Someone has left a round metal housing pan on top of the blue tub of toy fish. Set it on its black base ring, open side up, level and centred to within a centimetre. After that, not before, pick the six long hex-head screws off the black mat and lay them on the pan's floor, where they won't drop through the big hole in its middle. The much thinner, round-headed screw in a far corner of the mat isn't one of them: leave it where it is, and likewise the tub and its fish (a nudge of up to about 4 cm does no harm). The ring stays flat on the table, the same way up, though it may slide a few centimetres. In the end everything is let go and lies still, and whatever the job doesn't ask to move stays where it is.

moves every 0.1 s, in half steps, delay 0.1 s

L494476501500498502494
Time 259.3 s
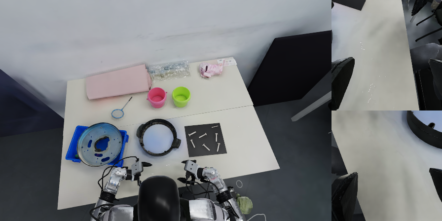C564 R515749284420557517527510596083e565712234 L483746279591540508520474406083e428718232

L490454503501496506494
L471422510504486518491
L457408514506476529494
L422418521505468537491
L393434529507464541494
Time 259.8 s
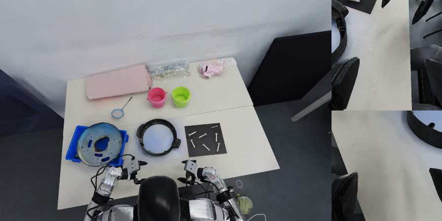C564 R515749284420557517527510596083e565712234 L477734281585550517531478408071e423712232

L366464539506460543491
L358482544510460543493
L356496546510460543490
L351498550512460547493
L368496543511466541491
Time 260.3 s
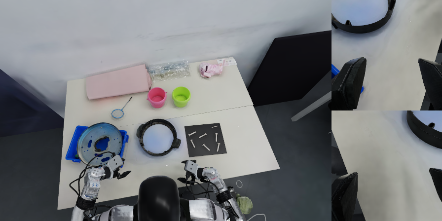C564 R515749284420557517527510596083e565712234 L450730288558572538559495420057e417702229

L383496536509470537494
L409496528508478529491
L428494522506482523494
L455494514505488514500
L473492510503494510500
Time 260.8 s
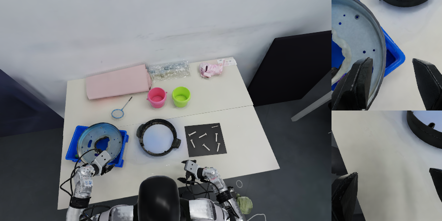C564 R515749284420557517527510596083e565712234 L431731294536579549571510431045e416698228

L483492507503496506500
L485492507503498506500
L487494507504498504500
L488494505504498504500
L490494505
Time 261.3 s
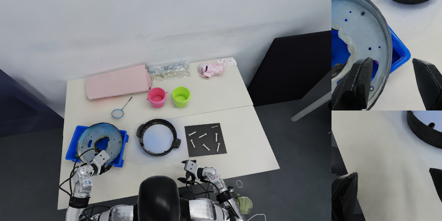C564 R515749284420557517527510596083e565712234 L430731295534580550572512432044e416697229

L494494503
L496498502
hold
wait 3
L505520506
L509542513
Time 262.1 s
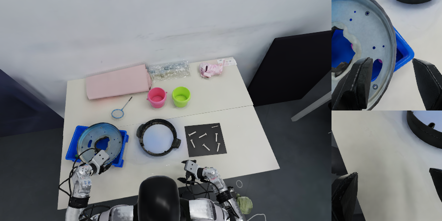C564 R515749284420557517527510596083e565712234 L428730295532580551572514432044e416698229

L515564517
L519572516
L517562511
L515550507
L510530503496500500460
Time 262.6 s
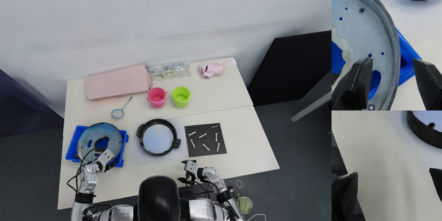C564 R515749284420557517527510596083e565712234 L431741299532580552573515433044e417702231

L508514501498500500460
L506506499498500500469
L504504498500500500489
L504502500500500498494
L504502500500500498494
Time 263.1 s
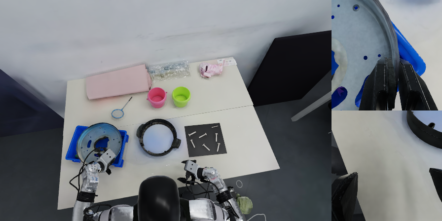C564 R515749284420557517527510596083e565712234 L431743299531580551573514433007e418703232

L504502498500500498494
L504502498
L504502500
L504502498
L502502498
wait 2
R514498519500510498500 L502482498
R529496537498518496500 L504462498
R553494565499532492495 L530442505500514500494
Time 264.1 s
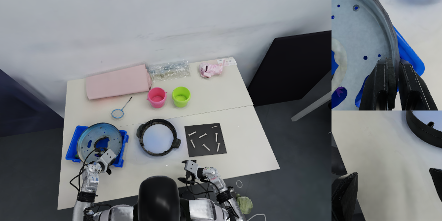C564 R516749285421558518529510595083e565712235 L432743299532580550573513433007e418703233

R564492580497540492495 L549432514504528504494
R580496597495548488494 L581446521508542505494
R587502606495552488500 L599472514504548502494
R595512610495556488495 L609492511500550502494
R597520609493558487500 L609496511500550504494
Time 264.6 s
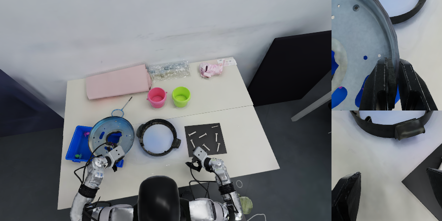C564 R531748304435565540557507582076e565712242 L448733301545579541554513417007e417700241

R596526604493558487500 L607508511500550504494
R594532600493556485500 L604518509500550504494
R583536581493548485495 L597534510502550504494
R572534568493540487495 L593542514504548504494
R556526549495530490494 L579550515504544504494
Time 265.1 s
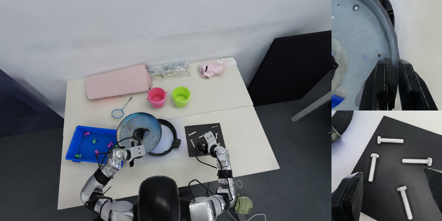C564 R548753325460571558584504554071e561714255 L473736302558579520518512402007e422703256

R543518540499524492500 L567550516506542504494
R526510522501514494500 L545540516506528504494
R513500515500506496500 L537528515508516503494
R505494508 L517510515508506503494
R501492508 L509496517508502501494
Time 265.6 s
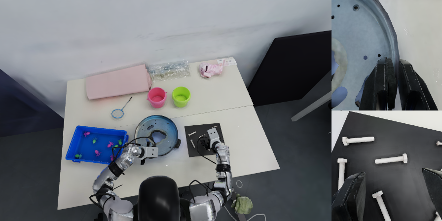C564 R554758330471574561591502542066e558714261 L486747301560580505495510401007e430707264

R501492506 L500488518510500501494
R501492506 L503484516510500499494
R501492506 L503484516510502499494
R501494506 L503484514508502499494
R502496504 L503486514506500499494
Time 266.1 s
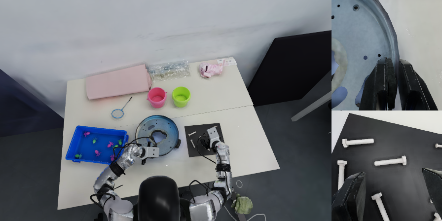C564 R554757331471574561591501542066e558714261 L486747302559580506494511401007e431708264

L499492510
L498496506
L500498504
hold
hold
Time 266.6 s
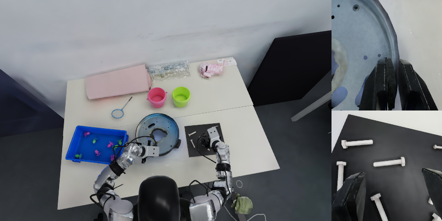C564 R555757331471574561591501542066e558713262 L486746304560580508495514401007e431707265

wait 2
L500512498
L500520498502500500494
L500524496
L503522492
L502522494
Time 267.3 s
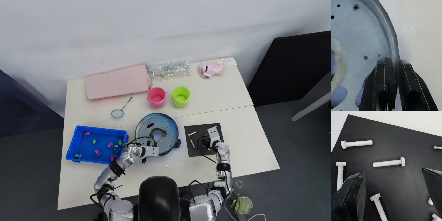C564 R555757331471574561591501542066e558713262 L486748304559580510496515401007e431708264

L502520494
L502522494
L503522492
L503518492
L503512492
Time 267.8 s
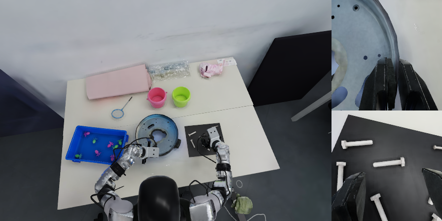C564 R555757331471574561591501542066e558713262 L486752304559580510496515401007e432709264

L502508494
L505506492
L505506492
L505506492
L502504494
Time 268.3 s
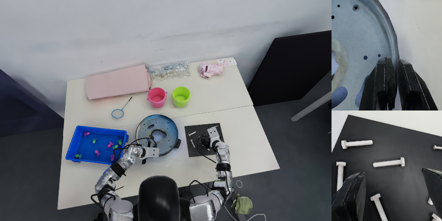C564 R555757331471574561591501542066e558713262 L486753304559580510496515401007e432710263

L502502496
hold
hold
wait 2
L500500500500500500526
L500500500500500500526
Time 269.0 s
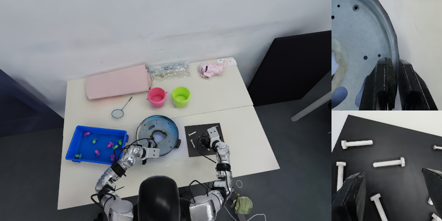C564 R555757331471574561591501542066e558713262 L486753304560580509495515401009e432710263

L498502498498500502519
L496502498
L496502498
hold
hold
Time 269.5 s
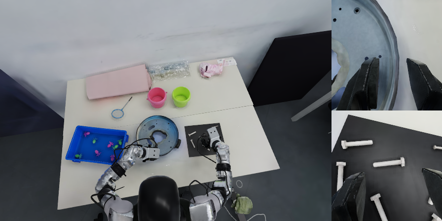C564 R555757331471574561591501542066e558713262 L486753304560580509495515401031e432710263

L490486499
L484472501
R491514509500498500500 L462452493
R484526519 L447444481
R480544524500496500500 L422456451
R480556522 L410472428
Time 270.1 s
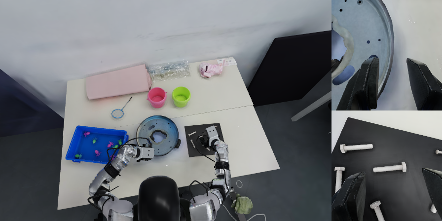C564 R553758334471573562591500542066e557713264 L478746301558581509495515401031e426705259

R487550513 L410480424502502494500
R492540503 L423476435507504493500
R496524498498498500475 L442478455507504493500
R494512499500498500475 L453480466506504495500
R494506499500498500485 L475486486506502495500
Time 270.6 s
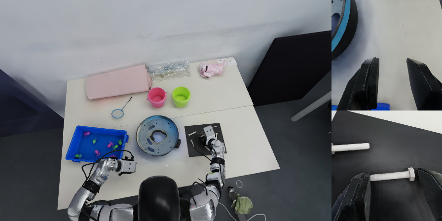C564 R552766337471573562591500542053e552713270 L459744285558581507495513401031e415696241

R492504499498498500493 L488492497
R492504497498498500493 L498494506
R492504497498498502493
R492504497
R496504498
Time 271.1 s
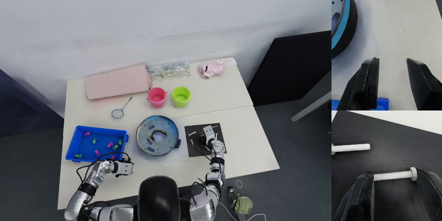C564 R552766337471573562590500543049e552713270 L457743285560580509494516401031e414693239

R496504498
R496504498
R498504496
R498504498
R498502498
R498502498
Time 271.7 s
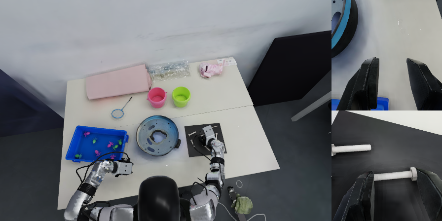C564 R551766337470573562590500543049e551713270 L456743285560579509495516401031e414693239

R498502496
R500502496
R500502498
hold
hold
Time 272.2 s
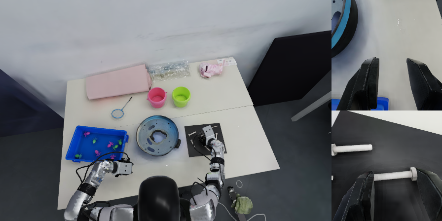C564 R551766337470573561590500544049e552713270 L456743285560580509495516401031e414693239

R498480498
R496456500
R471426508504504500490
R450400526512506501490
R417394533514508501490
R397402531512510503490
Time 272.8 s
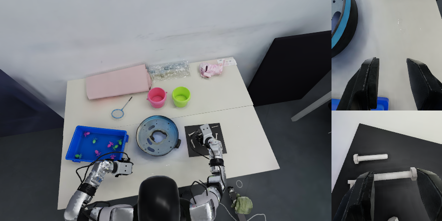C564 R544757336471575560591501542049e552714268 L456743285560580509495516401031e414693239

R383418534512512503490
R381434534514512501490
R379460534512512501490
R381472536512514499490
R382482538512514497490
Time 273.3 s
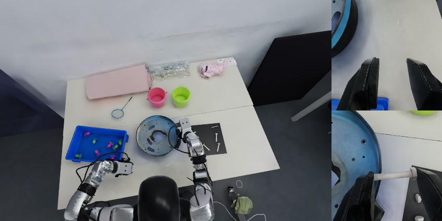C564 R514746341471571564592503538049e536717273 L456743285560580509495516401031e414693239

R384488538512514497490
R406506538512514495490
R425524534512514497490
R462534525510510497490
R484532521510506499490
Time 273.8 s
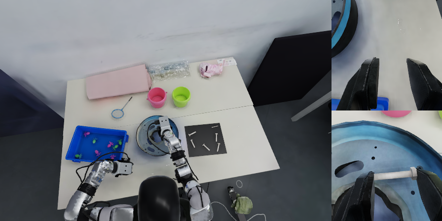C564 R491751346476569568595502531049e518713277 L456743285560580509495516401031e414693239

R498516518510502499490
R499504516510502499490
R501498510506500499514
R501496506504500498512
R500494504502500498509
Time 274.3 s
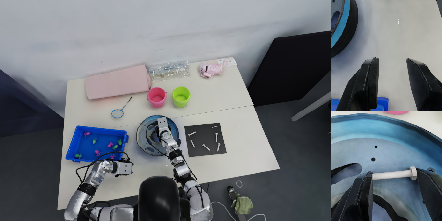C564 R490755348478567571596500529055e516712277 L456743285560580509495516401031e414693239

R502494504
R502494504
R502494504
R502494504
R500494504
R500494504
R500496504
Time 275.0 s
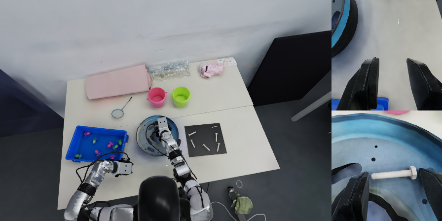C564 R490755348479567571596500529060e516712277 L456743285560580509495516401031e414693239

R500496504
R498496504
R498496502
R500496502
R500496502
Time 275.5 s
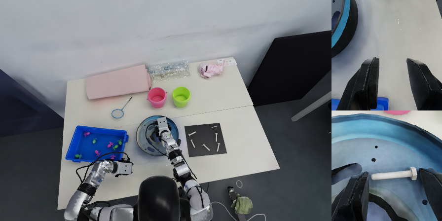C564 R490755348479567571596500529060e516712278 L456743285560580509495516401031e414693239

hold
hold
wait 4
R500478500
R500454500
R504422498498496500500
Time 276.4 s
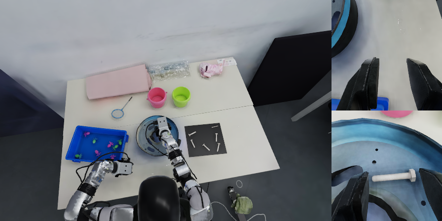C564 R490753348479566572596499529060e516712278 L456743285560580509495516401031e414693239

R508406495496494500500
R549416486494490499500
R586434479494490499500
R617468472494488499500
R613490463492484501500
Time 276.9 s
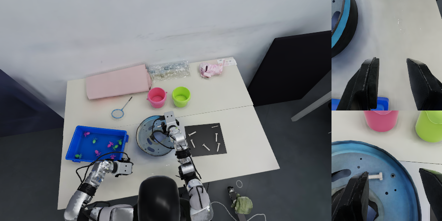C564 R503737347479568570595497532060e524712279 L456743285560580509495516401031e414693239

R609526465492484501500
R597548470494484503500
R580574477494484503505
R573582486496486504505
R561582489496490504500
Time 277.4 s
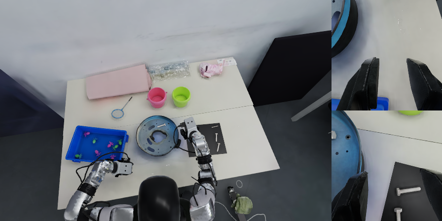C564 R527746340473573563591498541063e544715273 L456743285560580509495516401031e414693239

R557572491498494502500
R547554494
R545542496500498500500
R530522499
R524510500
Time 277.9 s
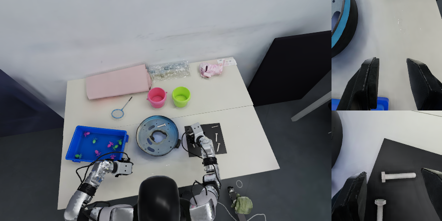C564 R535760338468573560588500547064e549716269 L456743285560580509495516401031e414693239

R514502501
R514500501
R514500501
R514498501
R512498501
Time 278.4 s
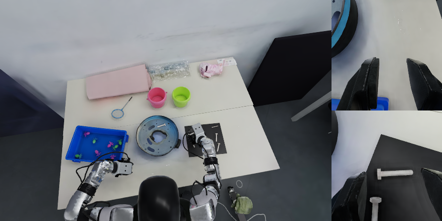C564 R536760338468573560588500547064e549716269 L456743285560580509495516401031e414693239

R508498501
R506500501
hold
hold
hold
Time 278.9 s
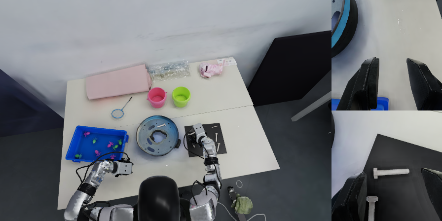C564 R537760338468573560589500546064e549715269 L456743285560580509495516401031e414693239

hold
R498512504
R496522506
R493530507
R489528509
R491522507
